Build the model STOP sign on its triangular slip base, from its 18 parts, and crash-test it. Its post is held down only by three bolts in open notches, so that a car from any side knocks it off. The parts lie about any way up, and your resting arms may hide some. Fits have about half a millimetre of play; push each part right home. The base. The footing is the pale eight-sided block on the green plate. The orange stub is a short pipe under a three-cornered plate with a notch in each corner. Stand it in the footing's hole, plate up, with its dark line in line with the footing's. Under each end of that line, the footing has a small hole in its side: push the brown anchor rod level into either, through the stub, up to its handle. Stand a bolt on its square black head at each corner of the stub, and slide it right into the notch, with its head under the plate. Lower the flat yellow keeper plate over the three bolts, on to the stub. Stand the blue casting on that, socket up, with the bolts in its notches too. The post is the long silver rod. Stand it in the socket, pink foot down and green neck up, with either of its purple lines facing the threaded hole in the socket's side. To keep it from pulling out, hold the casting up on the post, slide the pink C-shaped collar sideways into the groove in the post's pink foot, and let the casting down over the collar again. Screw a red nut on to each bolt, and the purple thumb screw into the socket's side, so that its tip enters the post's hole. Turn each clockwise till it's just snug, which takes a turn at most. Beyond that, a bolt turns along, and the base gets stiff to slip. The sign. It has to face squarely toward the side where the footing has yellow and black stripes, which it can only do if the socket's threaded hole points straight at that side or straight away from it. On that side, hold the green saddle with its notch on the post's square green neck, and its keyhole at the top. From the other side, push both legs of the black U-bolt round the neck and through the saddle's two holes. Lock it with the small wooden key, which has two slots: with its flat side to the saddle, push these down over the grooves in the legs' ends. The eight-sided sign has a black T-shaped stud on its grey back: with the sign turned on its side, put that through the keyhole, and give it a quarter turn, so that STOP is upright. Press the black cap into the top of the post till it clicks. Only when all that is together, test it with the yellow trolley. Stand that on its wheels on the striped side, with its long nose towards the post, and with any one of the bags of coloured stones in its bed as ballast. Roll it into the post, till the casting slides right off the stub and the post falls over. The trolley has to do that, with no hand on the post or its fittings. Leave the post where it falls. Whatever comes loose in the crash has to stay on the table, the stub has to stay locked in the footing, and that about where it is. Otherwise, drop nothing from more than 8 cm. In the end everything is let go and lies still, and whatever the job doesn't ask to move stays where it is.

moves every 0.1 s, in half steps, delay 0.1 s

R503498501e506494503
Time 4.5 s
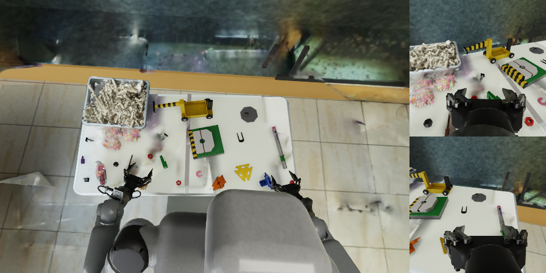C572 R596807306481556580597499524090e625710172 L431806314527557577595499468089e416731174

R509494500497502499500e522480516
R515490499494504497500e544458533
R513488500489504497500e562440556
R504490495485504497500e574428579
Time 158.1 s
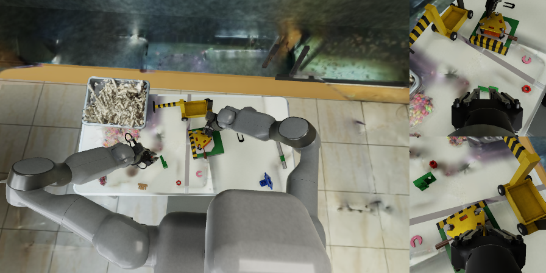C572 R501830366465593510525499597008e582699314 L443822329535591524558499419023e378685272

R507498496
R506498499
R504500500
hold
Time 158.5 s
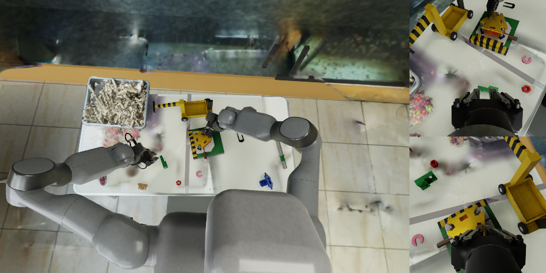C572 R501830365465593510525499597008e583699314 L443822329535591524558499419023e378685272

R503502501
R503504501
R503504501
R503504501
R502504499
R502506499
R502506499
R503508496
R503508496
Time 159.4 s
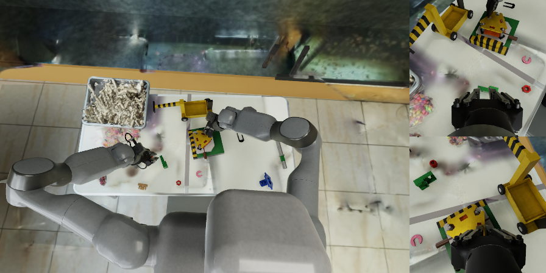C572 R501831366464593511525499597008e583699313 L443822329535591524558499419023e378685272

R503508496
R500500500
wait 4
R500498500
R501498497
hold
hold
R501500502
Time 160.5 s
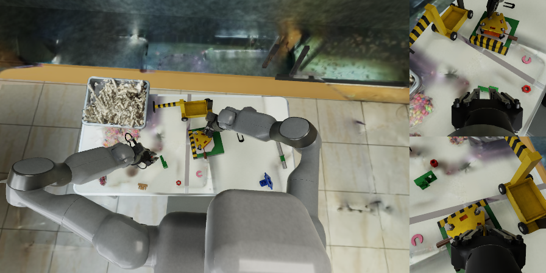C572 R501831365465593510525499597008e582699314 L443822329535591524558499419023e378685272

R501502502
hold
R500502500
R500504500
R500504500
R500504500
R499504498
R499504498
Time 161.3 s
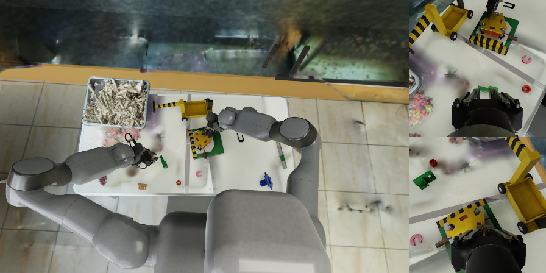C572 R502831366465593510525499597008e582700313 L443822329535591524558499419023e378685272

R499504498
R498504501
R498504501
hold
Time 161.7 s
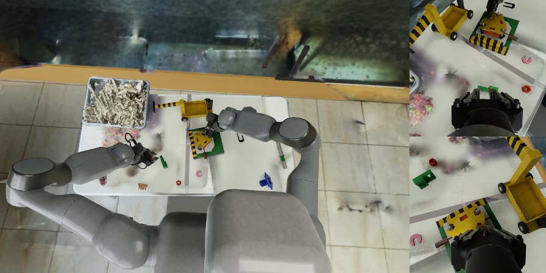C572 R502832366465593510525499597008e582700313 L443822329535591524558499419023e378685272

R499502498
R499502498e507510496
R499504498e505510497
hold
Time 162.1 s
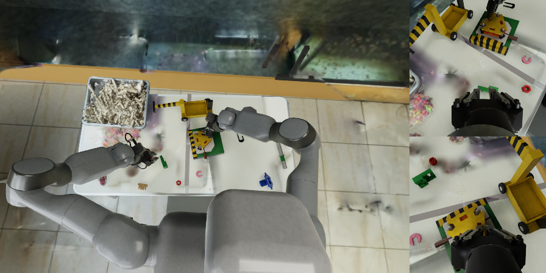C572 R501833365465593510524498597008e582701313 L443822329535591524558499419023e378685272

hold
R501502502
hold
R500502500
R498502501
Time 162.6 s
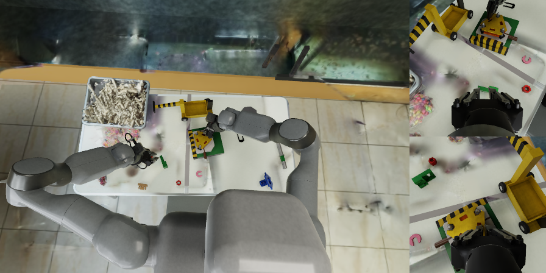C572 R502833365465593510525499597008e582702313 L443822329535591524558499419023e378685272

hold
R498504501
hold
hold
R498502501
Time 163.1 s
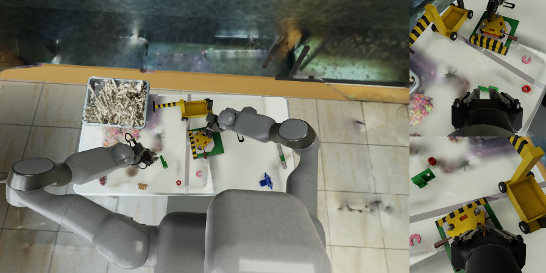C572 R502834366465593510525499597008e582702313 L443822329535591524558499419023e378685272

R498504501
R499504498
hold
R500506500
R500510500
R500512500
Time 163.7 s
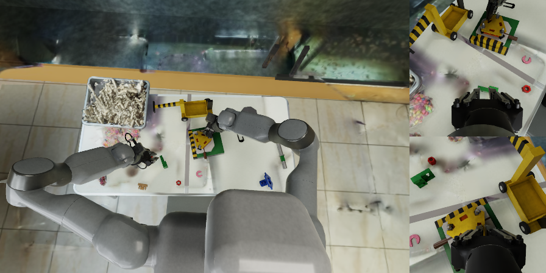C572 R501834366465593510525499597008e582703313 L443822329535591524558499419023e378685272

R502512499
R502508499
R502504499e505510497
Re505508497
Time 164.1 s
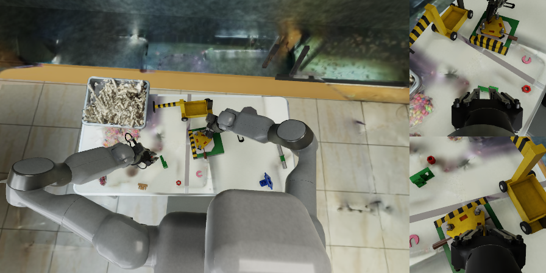C572 R501836366465593510525499597008e581704313 L443822329535591524558499419023e378685272

hold
hold
hold
hold
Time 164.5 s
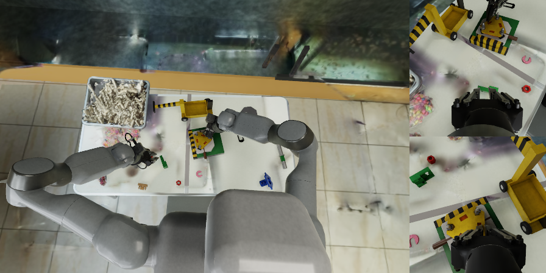C572 R501836366465593510525499597008e582705313 L443822329535591524558499419023e378685272

R500502500502500499514
R500502500502500499505
hold
hold
hold
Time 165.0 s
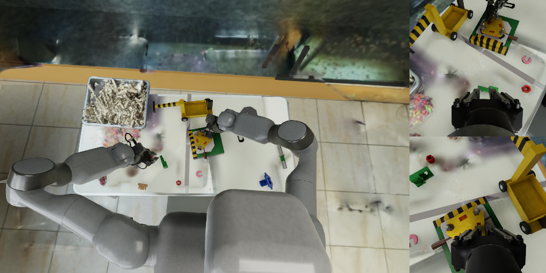C572 R501836366465593511525498597014e582705312 L443822329535591524558499419023e378685272

hold
R513470495
R527438491
R548418484496498505509
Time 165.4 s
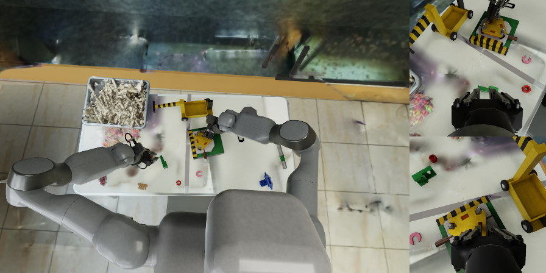C572 R503833364465593510524499597013e585702312 L443822329535591524558499419023e378685272

R561420475491494509509
R584434466489494513517
R596444459489496513512
R606468452488496508515e582454462
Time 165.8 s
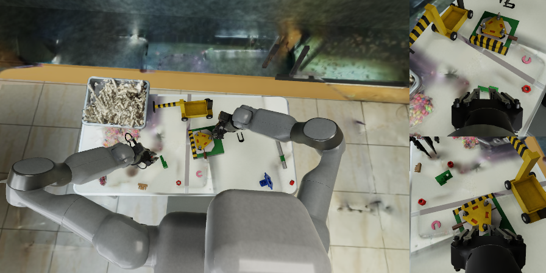C572 R514819356458591501519507598027e600691308 L443822329535591524558499419023e378685272

R607484449490496507509e574464460
R609498446492498506512
R610502443492498506508
R608506440492498506511
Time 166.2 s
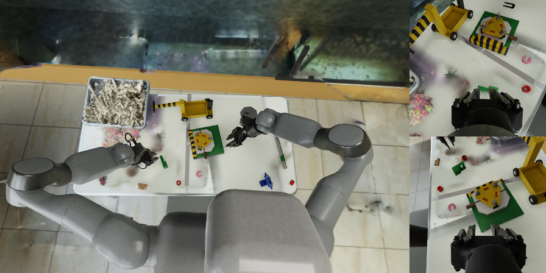C572 R533817345453588493515515598041e615686300 L443822329535591524558499419023e378685272

R607506442492498506508
R607510442490498507511
R606514443492498506508
R609518446491500505511
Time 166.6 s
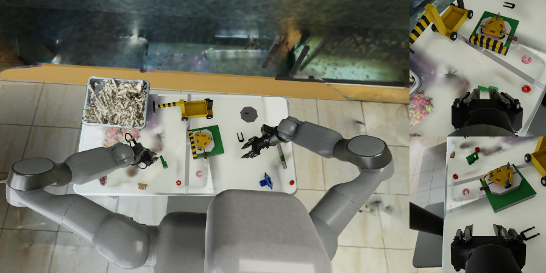C572 R553818332448584486510522597053e626685290 L443822329535591524558499419023e378685272

R608520440491500505508
R608524444491498505511
R607528440489498506508
R600542446490498507514
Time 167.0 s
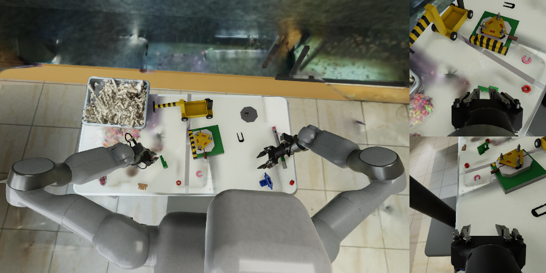C572 R572822320444580479505529596064e633687282 L443822329535591524558499419023e378685272

R596554446488496508511
R590570447486496507517
R581580452484494508513
R539572462489496506510
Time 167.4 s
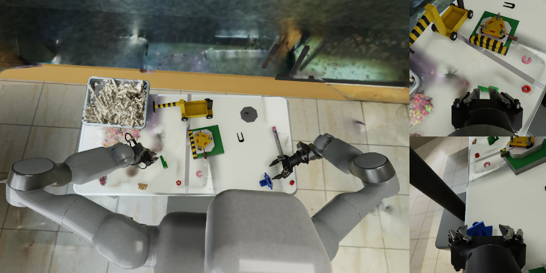C572 R590832309439573470499537593081e633697281 L443822329535591524558499419023e378685272

R504564473
R485536485
R489522492498498501500
R496510502
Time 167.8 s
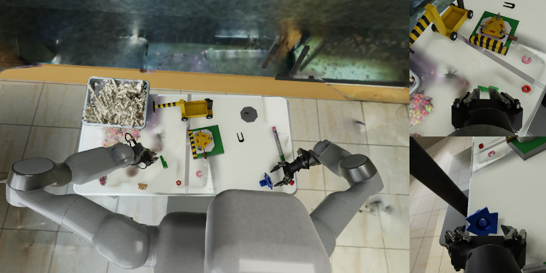C572 R592842304438571467498541591087e629707283 L443822329535591524558499419023e378685272

R497504504
R498500505
R498500505
R498500505
R498500505
hold
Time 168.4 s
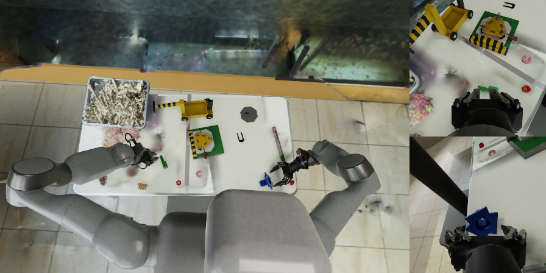C572 R592843304439571466497541591087e628708284 L443822329535591524558499419023e378685272

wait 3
R514482509
R525464518499498503500
R512482514
R492514502
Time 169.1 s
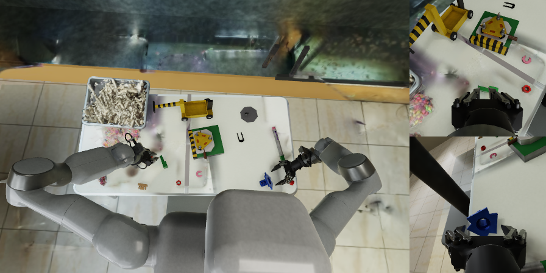C572 R593839306438570465496541591087e628707284 L443822329535591524558499419023e378685272

R482520487
R485514485
R494506492
R497504495
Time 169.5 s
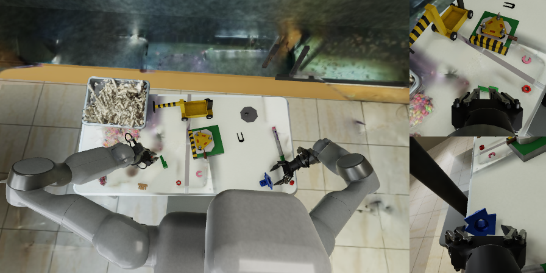C572 R592842305438571466496541591087e628708284 L443822329535591524558499419023e378685272

R498502496
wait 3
R496506493
R492512488
R490512485497500499500
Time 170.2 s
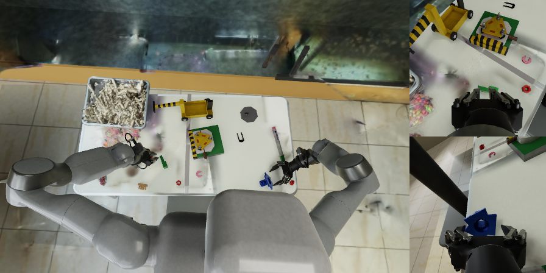C572 R591843305438571466496541591087e627709284 L443822329535591524558499419023e378685272

R494508488
R494508492
R494510492
R491512491
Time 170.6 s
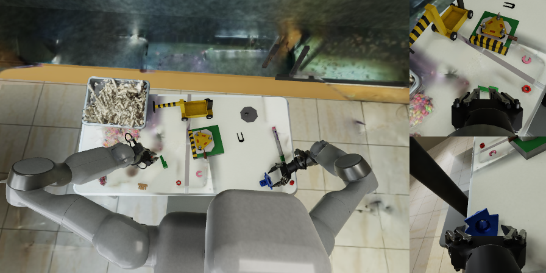C572 R589844303438570466496541591087e627710284 L443822329535591524558499419023e378685272

R491510491
R495506494498500501460
R500502496498500501460e503506494
R502500499500500500460
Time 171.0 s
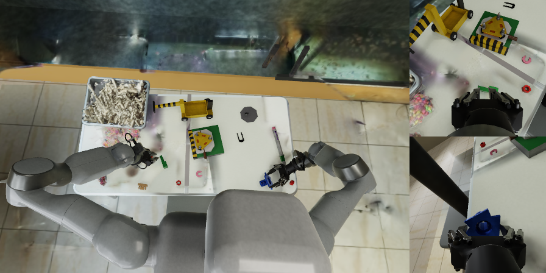C572 R588846302438570465496542591077e626711284 L443822329535591524558499419023e378685272

R501500502500502500460
R503500501500502500460
R503500501500500500460
hold
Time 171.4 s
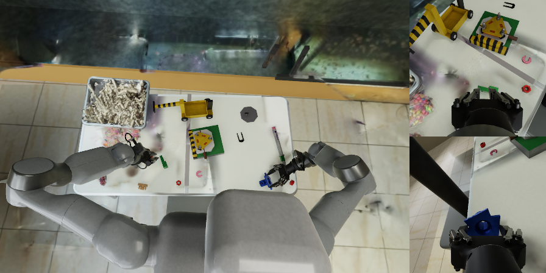C572 R588846302438570465496542591075e627711283 L443822329535591524558499419023e378685272

hold
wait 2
R498470501502500499490 L516482501489478501500
R497440504504500500490 L532466501479456499500
R474436516521502501490 L556450507479450498507
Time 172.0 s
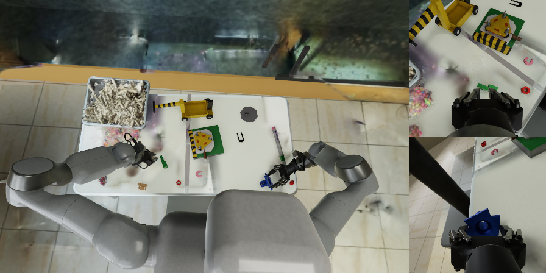C572 R588843301438571465496542591075e629708282 L444820328531593522568495427023e379685273

R456450523537504501490 L555452506478450500507
R432454517547502503490 L570450504478452500507
R426456518553502502490 L582450503478452500500e536480560
R419454517555502503490 L595448501479452498505e548472576
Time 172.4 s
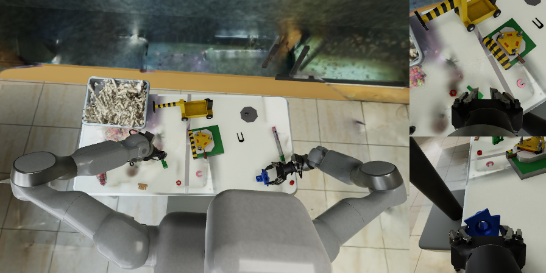C572 R580835306440579487497515599075e638695273 L455811329523596516591485461030e382684278

R418456515554504504490 L595448505479452499500
R420460514554504504490 L595450505478452500506
R419462513554502504490 L601450509478452500500
R418464506553502502490 L599452512479450502506
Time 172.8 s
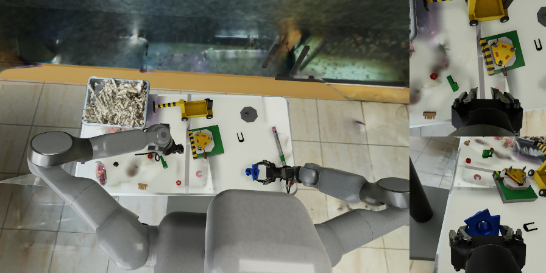C572 R565827312440577521498473596075e645691261 L474801329519598506598481500035e392682293

R417466505551502503490 L596456511479450502500
R415466506551500503490 L590464510478450500506e513716482
R415470506551498503490 L593468501473440496500e535744468
R411470503551498503490 L587472502469432496505e555690480
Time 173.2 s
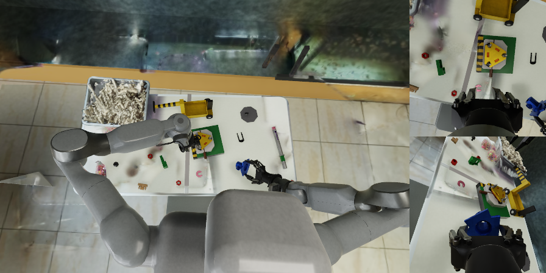C572 R551819317441563551500437577076e644697261 L491794330515599499594486532042e400698298

R411474501551498503490 L576484499468432494500e563636488
R408474500551498503490 L556498500473442496505
R411478506553500502490 L539506502477450499500
R411476506553498502490 L529522499486470498500
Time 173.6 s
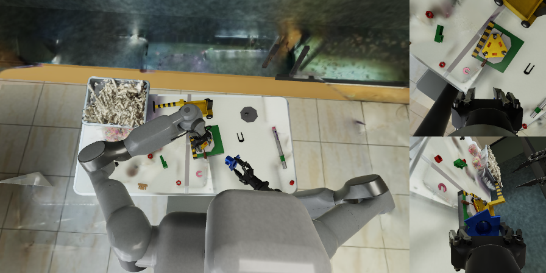C572 R537811320442538572500411546076e636713269 L504792330520597487570495571046e410724297

R409476507553498502490e422604527 L518538495493488499500
R419478508547500500490 L509532495496494502500
R425480507541498501490 L503522494
R446484505529498503490 L502510499e506518490
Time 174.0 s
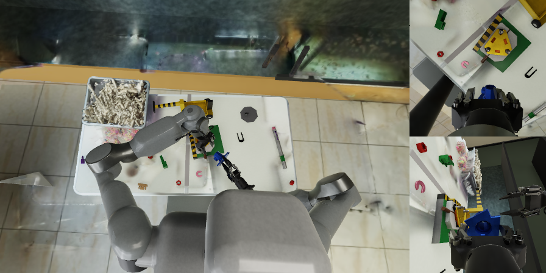C572 R523806322443510581499401511076e623731274 L508797329521596484562499578048e414729296

R466492504519500502490 L501506497e506518490
R482494500509500500490e494522483
R491496500e502510483
R502498504
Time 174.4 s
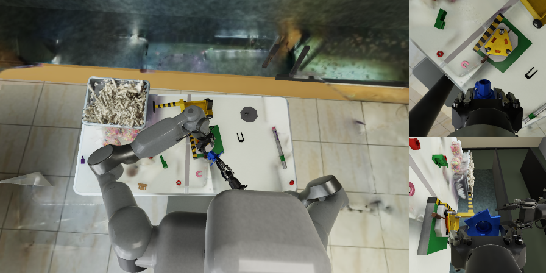C572 R516805323442500581499400500076e617738273 L508798329521596484562499578048e415731295

hold
hold
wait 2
L504514500
L508526498
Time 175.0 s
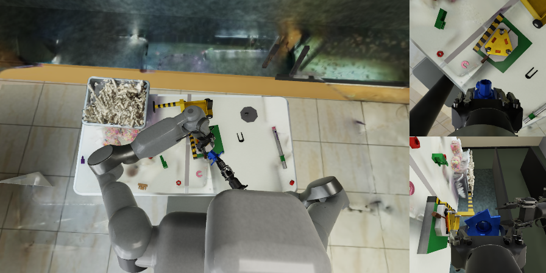C572 R517805323442500582499400500076e618738272 L508798329521596484562499578048e415731295

L507528496498502501500
L505524497
L504520500
L503520496
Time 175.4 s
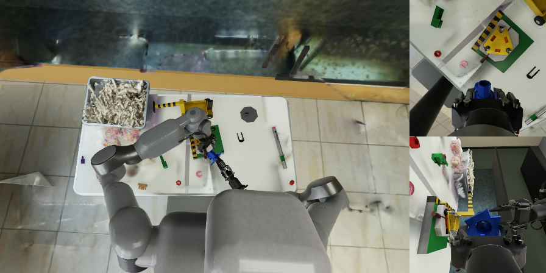C572 R517804323442500582499400500076e618738272 L510803329521596484563500578048e417733295

L501514497
L501512497e507514492
L502514499e507516492
L504514495
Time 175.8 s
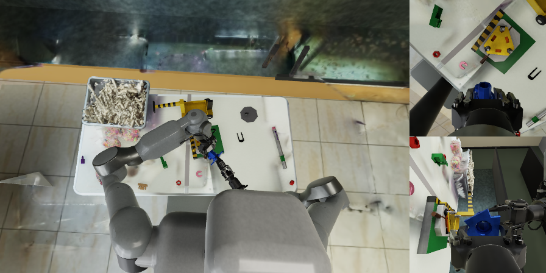C572 R517804323442500582499400500076e618738272 L510805328520597484563500578048e418735294

L502514499
L502508499
L500504500498498501460
L500504500498500501460
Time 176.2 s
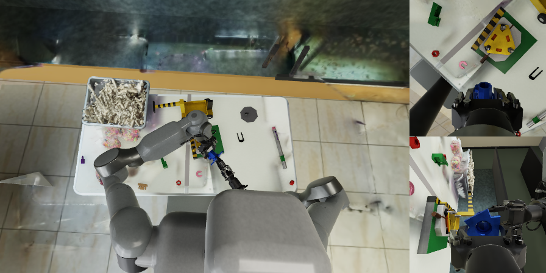C572 R517805323442500582499400500076e618738272 L510807328520596483563500578044e418736293

R499496498 L503502501500500500461
R498496496 L504500500501500497466
R496496497 L504500500501500497466
R496496497 L503502501500500500466
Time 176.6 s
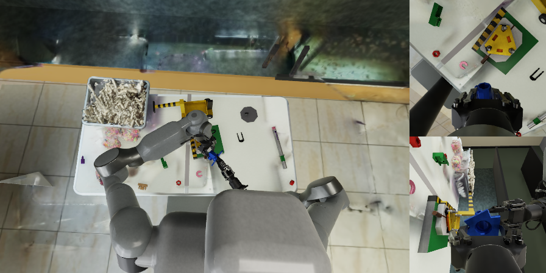C572 R517805323442501582499400500075e618738272 L510807328520596483563501578035e418736293

R497496499 L503502501
R497496499
R496496497
R496496497
R496496497
R497496499
R497496499
R496496497
R496496497 L503500501500500500515
R496496497 L503500501500500500515
R497496499 L502500499500500500513
hold
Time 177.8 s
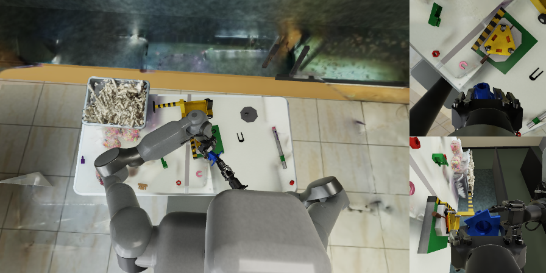C572 R517805323442500582499400500075e618738272 L510807328520596483563501578047e418736293

hold
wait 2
L495470503502500499500
L488440508505502497500
R503504501 L485424510523512488500
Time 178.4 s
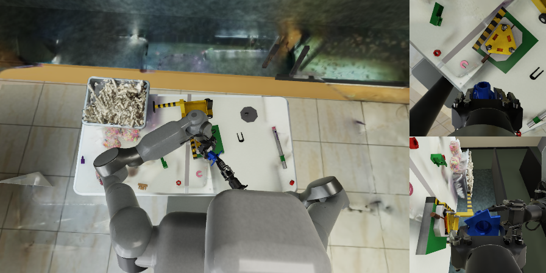C572 R516804323442499581500400499075e618738272 L510804328520596483563500578049e416735292

R504508498e510506479 L482428505538520478500
R504486500489498522490e519502472 L483434489545526474500
R510466502480496544490 L485434483550528474500
R507452505479494551490 L487434480550528474500
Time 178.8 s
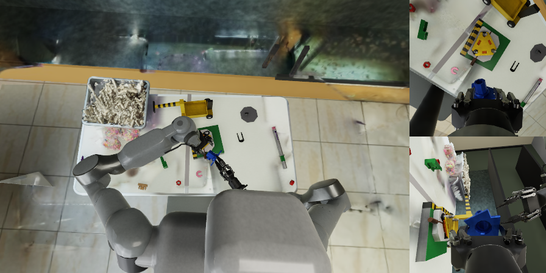C572 R516801323441497581512401505075e620738269 L507791329534594506571470564049e402729284

R505452504479494551490 L485434479550528474500
R503450505479492551490 L484434481550528474500
R502450504477492552490e516502474 L483436480548528475500
R503450505479494551490e516506469 L484440481548528475500
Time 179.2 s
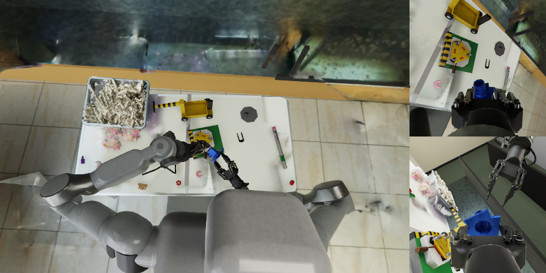C572 R517791324440486579548415522075e622737268 L504778327555578529571438532049e384720266

R504452503479494551490 L484444481546526476500
R503458501481494546490 L498478492527516486500
R500460500484494542490 L514510506511506494500
R499474498488494529490e509510470 L520514512
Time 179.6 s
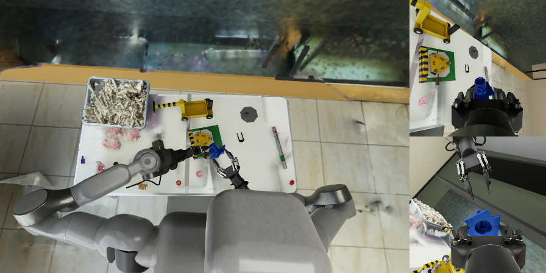C572 R519782326443477579573441535075e623738264 L504770325570560538564423503049e376709253

R496484497493496517490e510512463 L509512509
R504494498497500506490 L502504508
R498500496 L498502505
R498500496 L496500505
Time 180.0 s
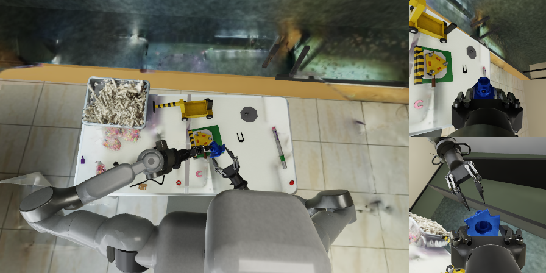C572 R519779326445474580579452539075e624739261 L506771326571559538563423502049e377713255

R497500495 L497500504
R497500495 L497500504
R497500495 L497500504
R499500498 L497500504
hold
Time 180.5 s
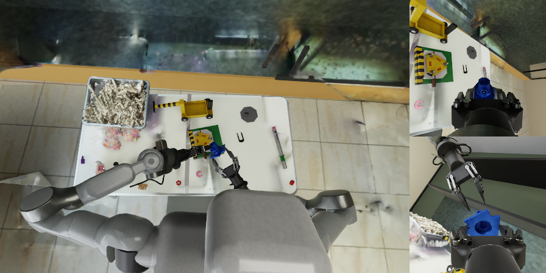C572 R519779326445474579578452539075e624739260 L506771326571560538564423502049e377713255

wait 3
L509508509503502501500
L519514515
L519514510501504502500
L515512508
